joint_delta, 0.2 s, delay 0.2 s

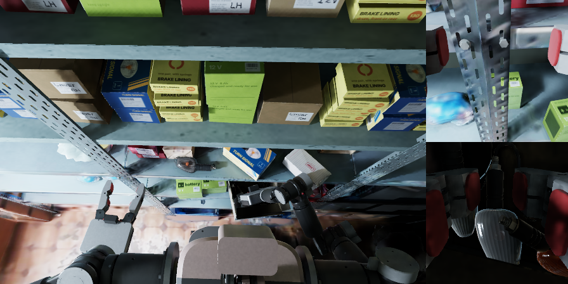R joints 131 -97 -116 -79 18 102 14, 332 -75 55, 20 21 -96, 30 -94 -14, 40. L joints 158 23 -33 -127 115 89 -124, 289 408 365, 95 -6 -30, -8 -100 -5, 106. Camera 44 54 1397, 39 3 -92, 3 -100 -1

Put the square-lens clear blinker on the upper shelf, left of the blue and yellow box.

R500502499517503493492499
